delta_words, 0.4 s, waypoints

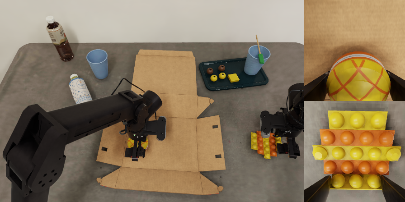R 412 686 306, 6 100 -4, 23 2 97, 64. L -57 699 310, 0 100 0, -8 0 -100, 70. Camera 718, -1 82 57, 100 1 0

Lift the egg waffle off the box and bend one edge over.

R left 4 up 6 away 6 tipnear 5 cw 1 tipright 28 close 10 L close 12
